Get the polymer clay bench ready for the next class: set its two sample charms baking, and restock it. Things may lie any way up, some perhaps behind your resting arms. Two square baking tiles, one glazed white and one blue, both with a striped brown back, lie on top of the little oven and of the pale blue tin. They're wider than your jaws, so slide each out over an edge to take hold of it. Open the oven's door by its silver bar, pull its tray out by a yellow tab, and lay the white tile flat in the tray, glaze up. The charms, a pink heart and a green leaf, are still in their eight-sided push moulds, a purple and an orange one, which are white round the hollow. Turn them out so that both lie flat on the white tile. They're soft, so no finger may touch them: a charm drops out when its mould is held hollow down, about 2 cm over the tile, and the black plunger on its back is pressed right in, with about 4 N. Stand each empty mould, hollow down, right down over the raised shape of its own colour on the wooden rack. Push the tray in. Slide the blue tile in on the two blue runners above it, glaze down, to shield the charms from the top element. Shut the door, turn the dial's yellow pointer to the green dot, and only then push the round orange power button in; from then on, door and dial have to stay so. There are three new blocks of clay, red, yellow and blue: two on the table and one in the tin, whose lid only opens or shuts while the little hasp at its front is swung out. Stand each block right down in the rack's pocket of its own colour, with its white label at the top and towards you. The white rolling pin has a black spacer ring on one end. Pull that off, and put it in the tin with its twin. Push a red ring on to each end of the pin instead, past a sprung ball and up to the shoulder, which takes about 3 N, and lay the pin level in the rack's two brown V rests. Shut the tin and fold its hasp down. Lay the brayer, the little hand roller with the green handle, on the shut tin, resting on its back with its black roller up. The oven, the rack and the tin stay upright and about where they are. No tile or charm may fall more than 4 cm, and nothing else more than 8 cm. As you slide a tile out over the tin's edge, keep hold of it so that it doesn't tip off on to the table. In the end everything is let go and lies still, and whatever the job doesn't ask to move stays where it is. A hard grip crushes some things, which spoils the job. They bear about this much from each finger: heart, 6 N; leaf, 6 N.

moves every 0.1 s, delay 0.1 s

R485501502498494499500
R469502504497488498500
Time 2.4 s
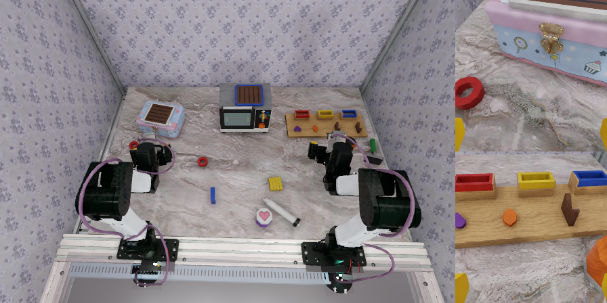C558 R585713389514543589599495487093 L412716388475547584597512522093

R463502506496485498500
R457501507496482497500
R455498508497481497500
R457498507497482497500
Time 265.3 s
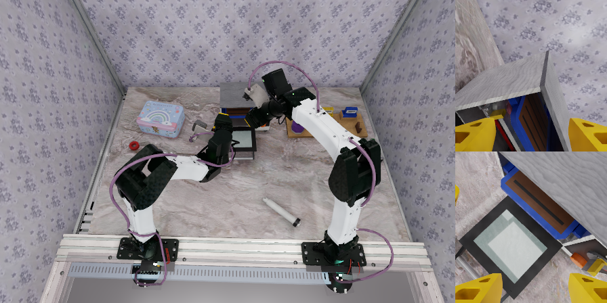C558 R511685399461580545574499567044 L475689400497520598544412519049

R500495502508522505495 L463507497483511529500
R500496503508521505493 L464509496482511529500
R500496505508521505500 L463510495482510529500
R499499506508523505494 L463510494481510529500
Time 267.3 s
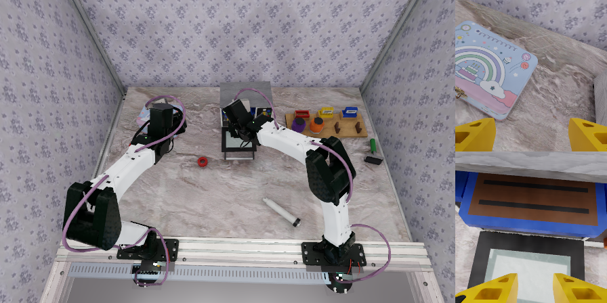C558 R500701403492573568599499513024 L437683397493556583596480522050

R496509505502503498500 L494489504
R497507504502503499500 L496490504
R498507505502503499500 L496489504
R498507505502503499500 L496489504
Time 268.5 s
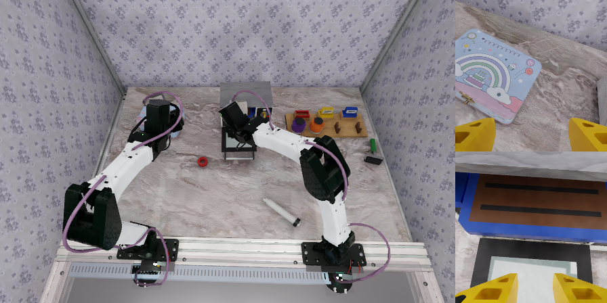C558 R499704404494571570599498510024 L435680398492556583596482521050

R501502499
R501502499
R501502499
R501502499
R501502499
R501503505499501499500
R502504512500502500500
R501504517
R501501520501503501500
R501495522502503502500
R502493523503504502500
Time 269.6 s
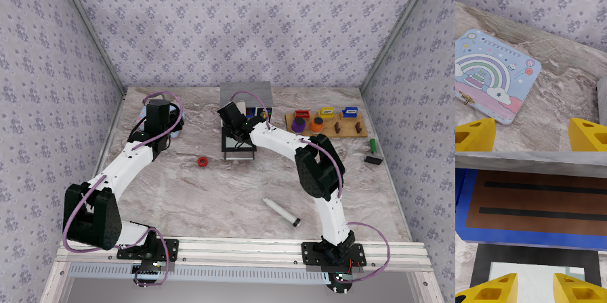C558 R498705408495571570600498509024 L435680398492556583596482521050

R503494518502503502500
R503495516502503501500
R503496515501502501500
R503495515502502501500
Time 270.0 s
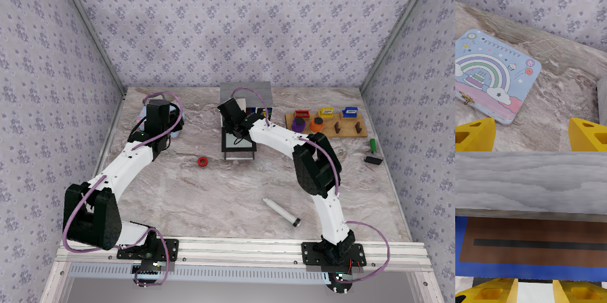C558 R498705412495570571600499507024 L435680398492556583596482521050

R504494515502503501500
R504494515502503501500
R503493516502503502500
R504494514502502501500
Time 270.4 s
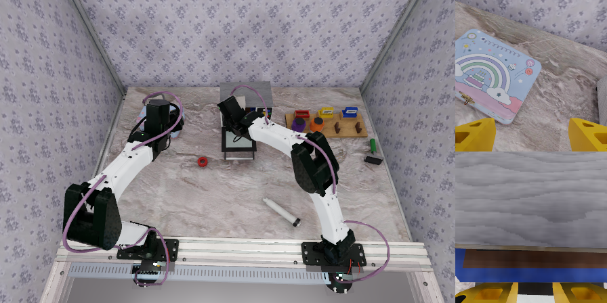C558 R497705414495569572600500507024 L435680398492556583596482521050

R505495511
R504496509
R504495508
R504495508
R504495508
R504495508
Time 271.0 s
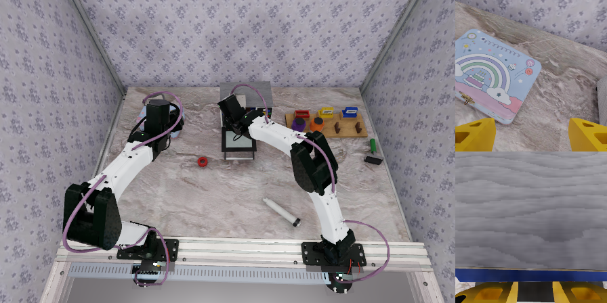C558 R498704416496569573600501506024 L435680398492556583596482521050

R503495506
R502497504
hold
hold
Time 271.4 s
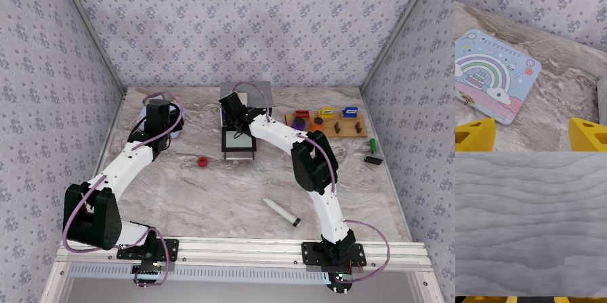C558 R498703417496568573600501505024 L435680398492556583596482521050

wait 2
R500499492
R500496485501499498500
R501495479504499497500
R504492475507499497500
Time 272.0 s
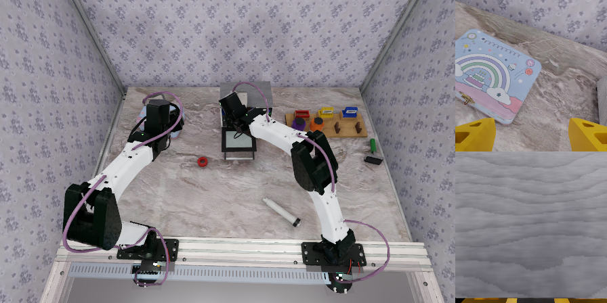C558 R500708415499569572600497504024 L435680398492556583596482521050

R500479472515499500500
R496463475523500504500
R496456479529501507507
R496456483529502509507
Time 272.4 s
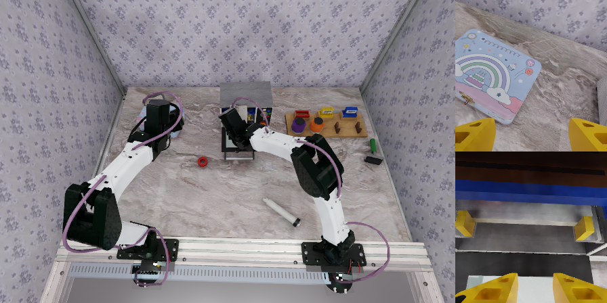C558 R501708407500561579600493505027 L435680398492556583596482521050

R497461489524502508500
R497465491519501508505
R497469491516500508505
R498473488513500507500
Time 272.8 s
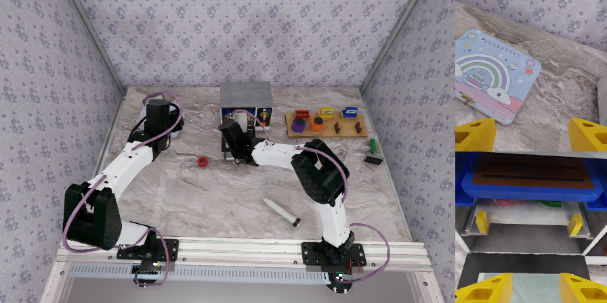C558 R501706404500547588600494503035 L435680398492556583596482521050

R497476487511499507500
R496477487510499507500
R497478486509498506500
R497478487508498506500
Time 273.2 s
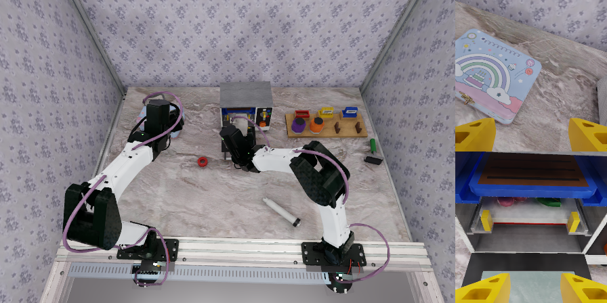C558 R500706402499541591600496503035 L435680398492556583596482521050

R498478489507498505500
R498477491506499505500
R499478492505499505500
R499479492504499504500
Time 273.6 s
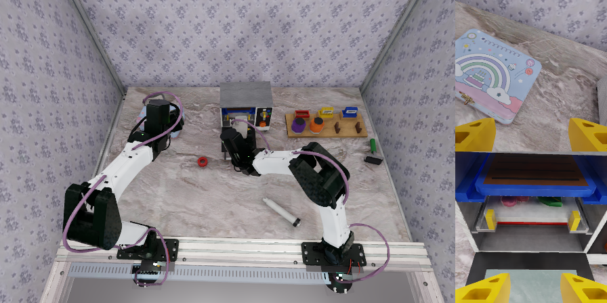C558 R499705402499539592600497503035 L435680398492556583596482521050

R499480492503499504500
R499480492503499504500
R499482493503499504500
R500489496502499503500
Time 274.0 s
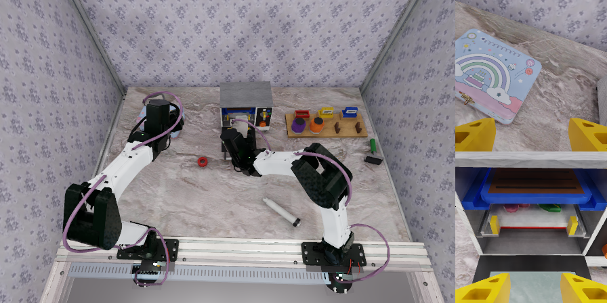C558 R499700400497536593600500504035 L435680398492556583596482521050

R501498498
R501503499
R500503500
hold
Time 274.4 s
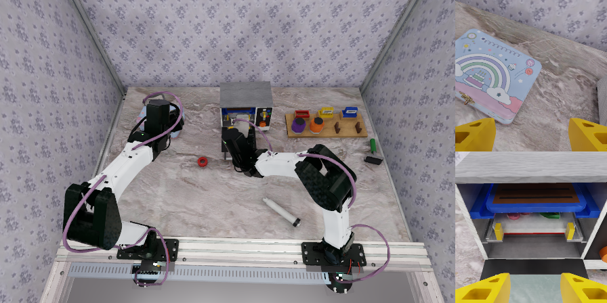C558 R499700400496535594600501504035 L435680398492556583596482521050

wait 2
R499504496498495493500
R499507492497491487500
R499510488496487482500
R499509485495484479500
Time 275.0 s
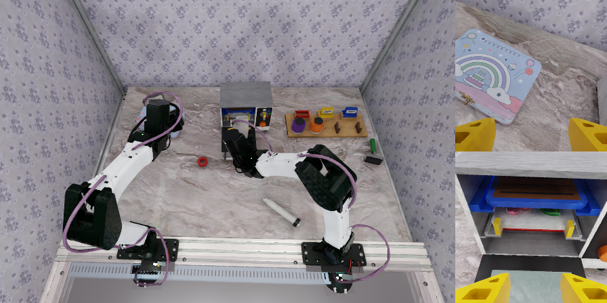C558 R500702398494538592599490510035 L435680398492556583596482521050

R497508484495483478500
R497509484494482477500
R497513483494482476500
R498516482493482474500
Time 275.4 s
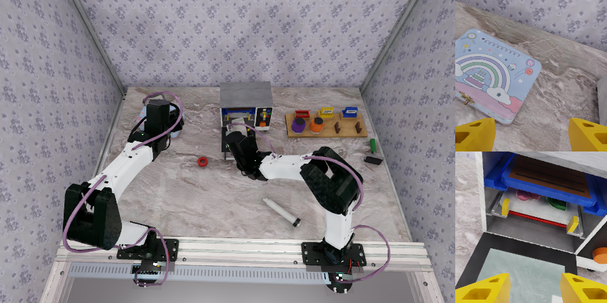C558 R500703394489542590593473524035 L435680398492556583596482521050

R498517481493482474495
R498516480493481474495
R499515480493481474500
R500515480492482475500
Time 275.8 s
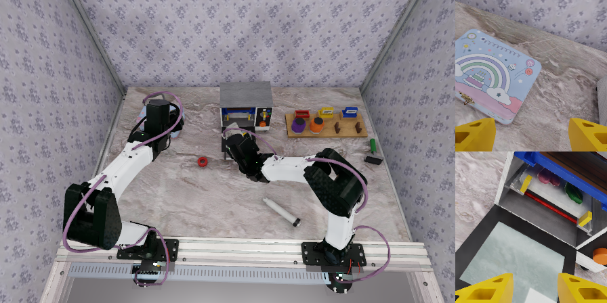C558 R499706390486549586580455539031 L435680398492556583596482521050

R500516480492482475500
R500517480492482474500
R500517480492482474500
R501516480492482474500
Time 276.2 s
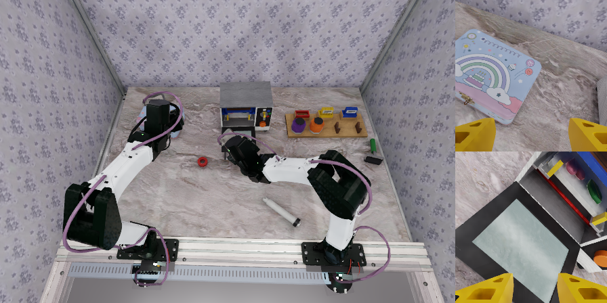C558 R499709386485556581564443551031 L435680398492556583596482521050

R501513480493482475495
R500510481493482476495
R499509481493482477500
R499508482493482477500
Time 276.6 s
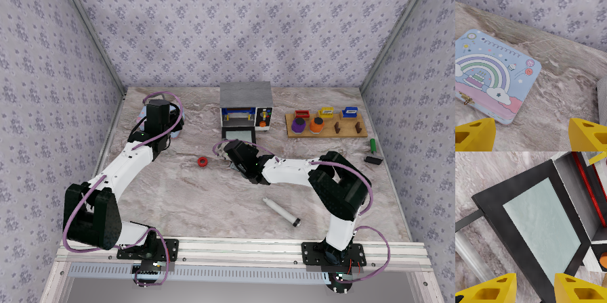C558 R500714380488566574538434565026 L435680398492556583596482521050

R498506484494483478500
R497503486494484481500
R498502488495486483500
R499503488495487484500
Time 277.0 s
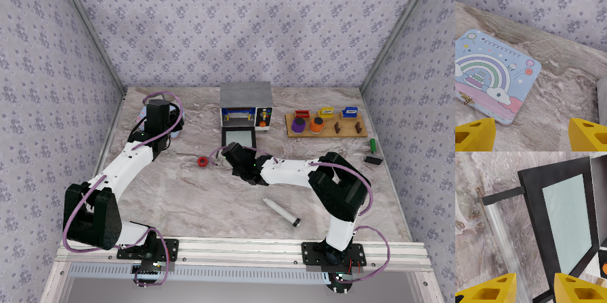C558 R500716377490570570516431571026 L435680398492556583596482521050

R499504488495488485500
R498504488495489485500
R497502491495491488500
R498502494496493491500
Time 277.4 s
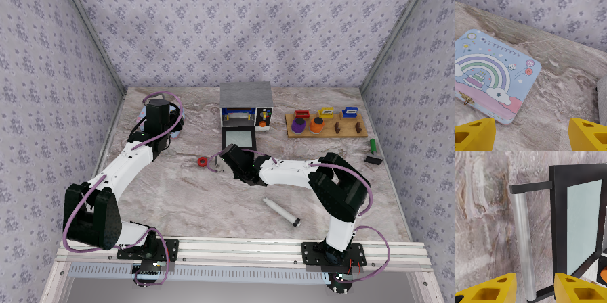C558 R500716374492573568503432573026 L435680398492556583596482521050

R499503496496496494500
R500504496496497495500
R499504496496498496500
R498503497497498497500
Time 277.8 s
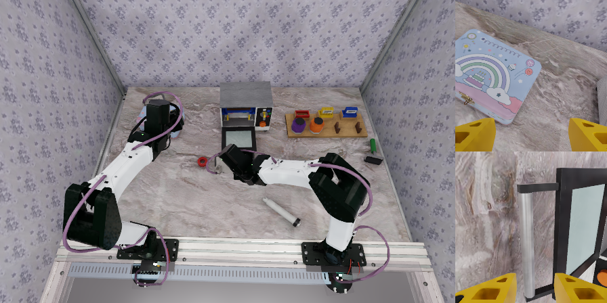C558 R500716374493574567499433574026 L435680398492556583596482521050

R498503497497498498500
R499505497497498498500
R500506498
R500505499
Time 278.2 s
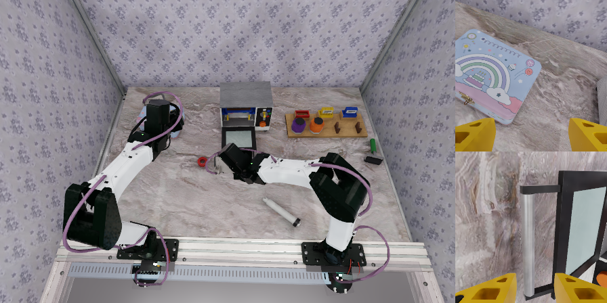C558 R500716373493575565497434575026 L435680398492556583596482521050

R500504500
R500504500
R500503500
R500502501
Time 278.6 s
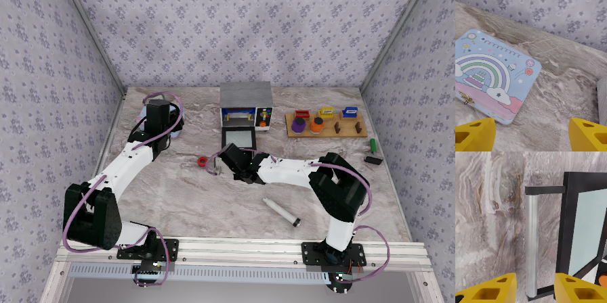C558 R500717373493576565497435576026 L435680398492556583596482521050

hold
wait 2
R500506507500502499500
R500512512499503498500
R501513513499503498500
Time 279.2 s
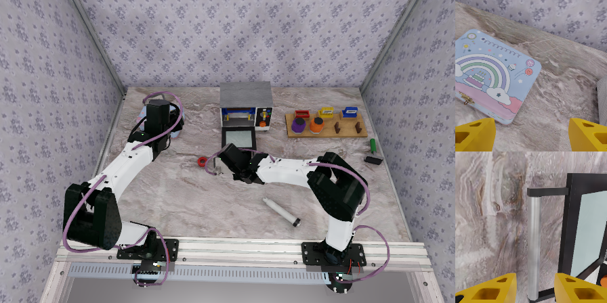C558 R498719374494577564496436577026 L435680398492556583596482521050

R503512512499503498500
R504508512500504499500
R503507513500504500500
R504507512500503499500
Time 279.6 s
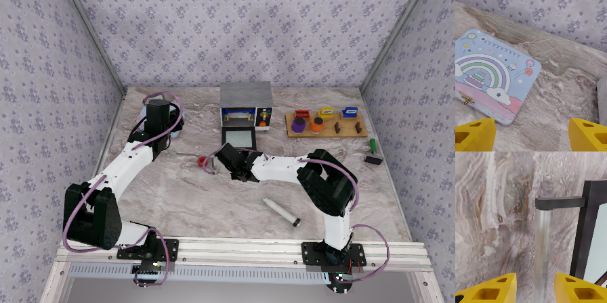C558 R498723377496578563496437577026 L435680398492556583596482521050

R504505509500503500500
R504504509500503500500
R503504510500503500500
R503505511500503500500
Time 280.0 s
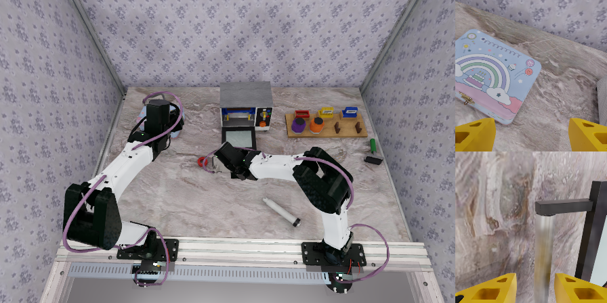C558 R498724378498578563496437578026 L435680398492556583596482521050

R505505509500503500500
R505503506
R504501505
R504501504
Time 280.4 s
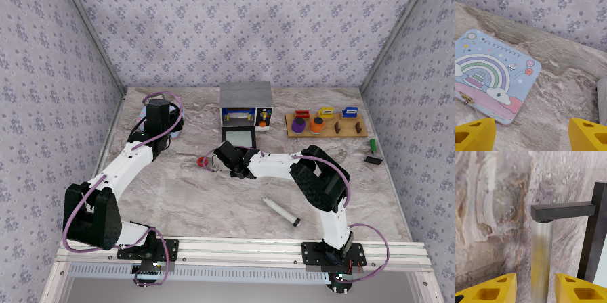C558 R498725379499578562497438578026 L435680398492556583596482521050

R504501504
R504501504
R503501504
R502501503
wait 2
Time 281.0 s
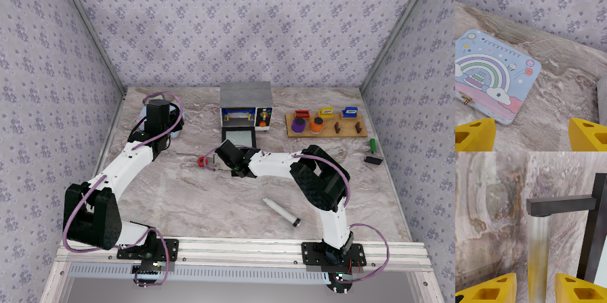C558 R499726380499578562497438578026 L435680398492556583596482521050

hold
R499499501501501500485
R500499500501501500485
R500499500501501500481
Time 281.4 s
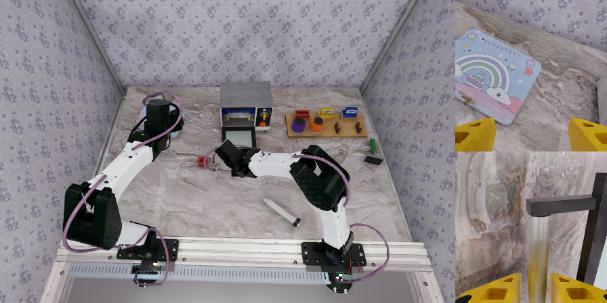C558 R499726380499578563498437578012 L435680398492556583596482521050

R500499499500500500488
R502501498499500499489
R504502497499501498489
R504492496498500498489
R505483495498500497490
R505474496498500497490
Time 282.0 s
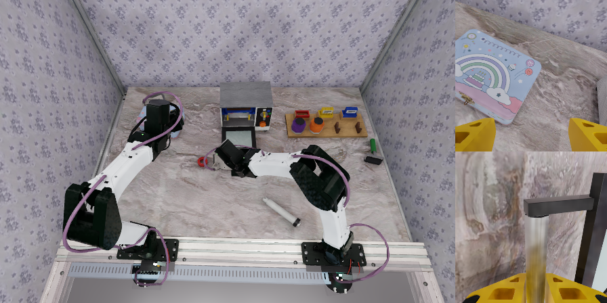C558 R499725380500579562498438579011 L435680398492556583596482521050

R504465497498499497490
R504458500499498498490
R503451502500497498490
R503445506501496499490
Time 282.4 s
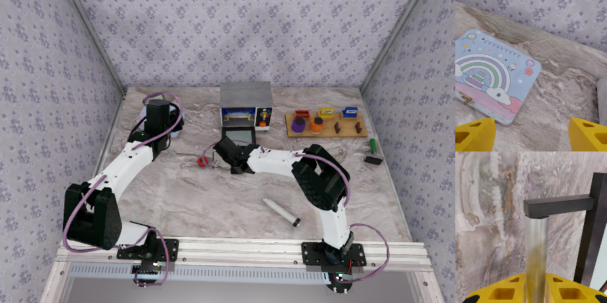C558 R499721380502582558498442582011 L435680398492556583596482521050

R502441510502496499490
R502439516504496500490
R501438521505495500490
R500438527507495500490
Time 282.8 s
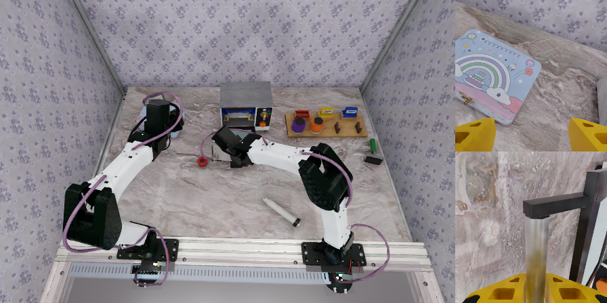C558 R499711382502584554497446584011 L435680398492556583596482521050

R500438533508495500490
R499442539509495500490
R499451541508495500490
R499466539504496499490
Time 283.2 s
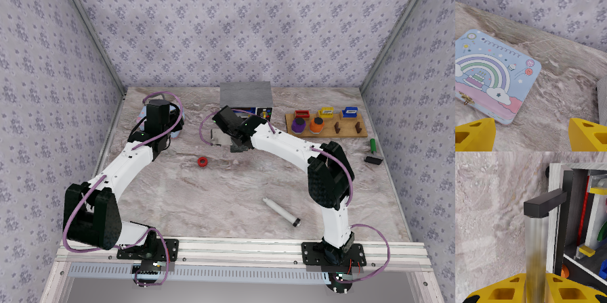C558 R499695392500580559498441580011 L435680398492556583596482521050

R499477534501496498490
R499484531500496498490
R499490526499497498490
R499496516498497498490
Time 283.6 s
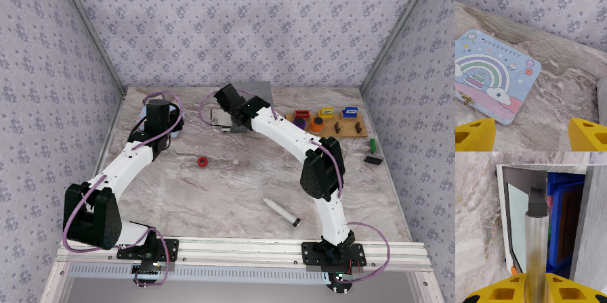C558 R499688404500578562498438578011 L435680398492556583596482521050

R500498513498497498490
R500500510497497498490
R500500509498497498490
R500500508499498499490
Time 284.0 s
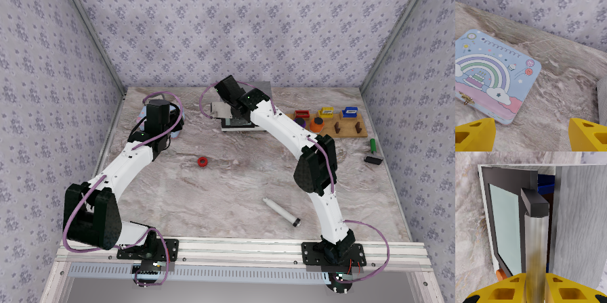C558 R499687410500578562498438578011 L435680398492556583596482521050

R500500506
R500499507499499500490
R500498508
R499498508500500500490
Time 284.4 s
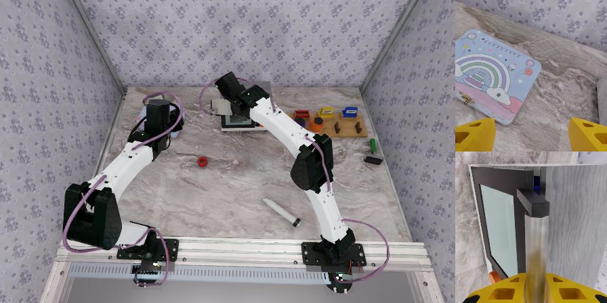C558 R499686412500578562498438578011 L435680398492556583596482521050

R499498508501500501490
R500498506
R500498504
R499498504
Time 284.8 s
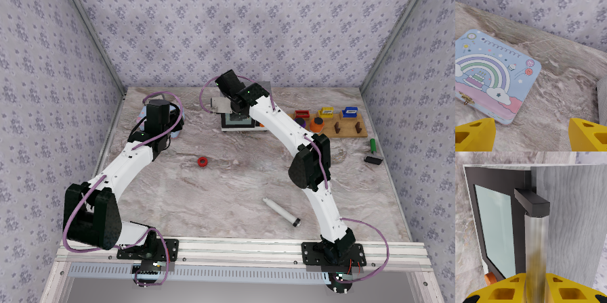C558 R499686413500579562498438578011 L435680398492556583596482521050

R500498504
R499498504
R499498504
R499498503
R499498503
R499498503
R499498503
R499498503
R499498503
R499498503
R499498503
R499498503
R498498503502500502490
R499498501502500501514
R500500500501500500507
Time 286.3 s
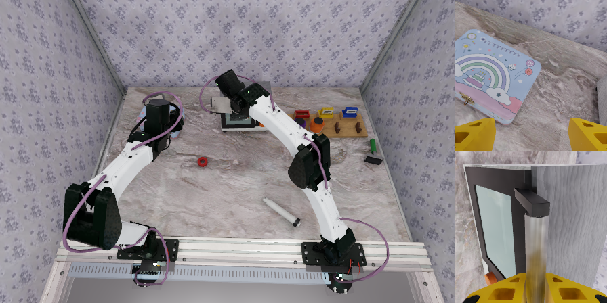C558 R499686413500579562498438578012 L435680398492556583596482521050

R500500500501500501523
R501502497500500499515
R501494487500499499509
R502487475498497498500
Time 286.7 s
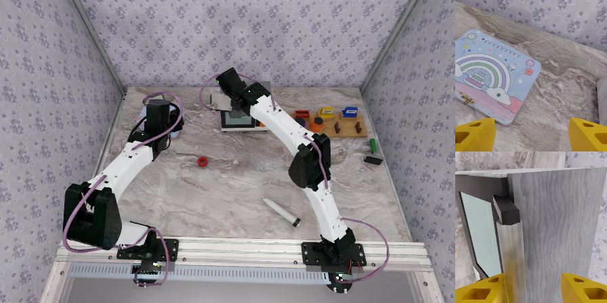C558 R498685416497576565500435576036 L435680398492556583596482521050

R504470464500496499500
R506450455502495501500
R506449459503495502500
R503460466502496501500
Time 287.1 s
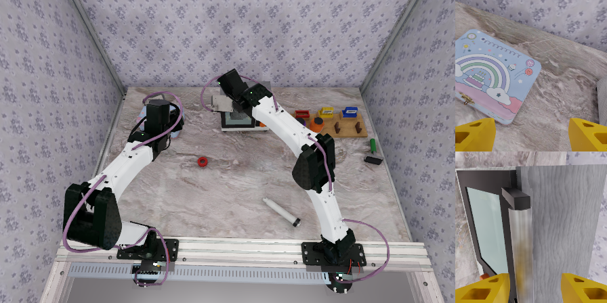C558 R498675411494573568502432573036 L435680398492556583596482521050

R503482474499497498500
R504500478496498495500
R504503478495498495500
R504503478495498495500
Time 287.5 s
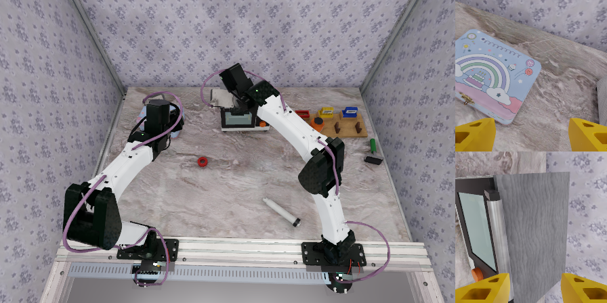C558 R498673410492572569502431572036 L435680398492556583596482521050

R504500480496498495500
R506496484497499496500
R508494489498500497500
R508496494
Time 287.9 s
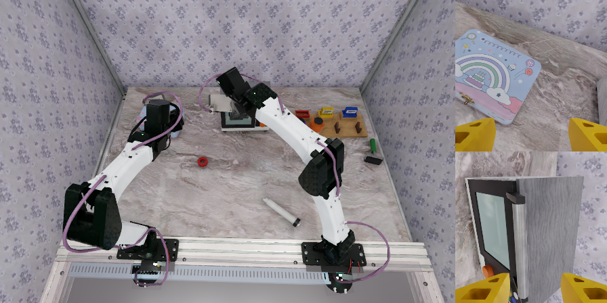C558 R498673405493574567499433574036 L435680398492556583596482521050

R505501498
R502503500
R501503501
R500502502
